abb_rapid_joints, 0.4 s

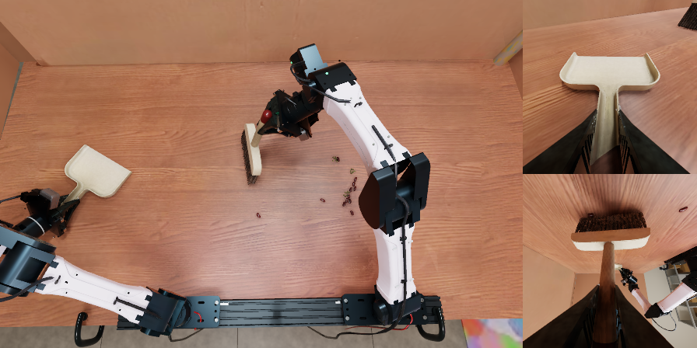R joints 22 131 122 -66 -43 115, 419 41 182, -7 71 -70, -100 -7 3, 20. L joints 67 144 98 -58 60 106, 290 569 14, 75 -45 -48, -51 -86 0, 26. Camera 20 52 897, 36 -1 -93, -1 -100 0
T_ROB_R: MoveAbsJ [21.7,130.7,122.4,-66.3,-43.5,114.5], vmax, fine, tool0;
T_ROB_R: g_MoveTo 20.2;
T_ROB_L: MoveAbsJ [67.1,144.0,98.2,-58.3,59.8,105.7], vmax, fine, tool0;
T_ROB_L: g_MoveTo 25.8;

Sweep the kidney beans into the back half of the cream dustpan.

T_ROB_R: MoveAbsJ [12.8,127.0,117.7,-66.8,-36.2,114.8], vmax, fine, tool0;
T_ROB_R: g_MoveTo 0.0;
T_ROB_L: g_MoveTo 0.0;
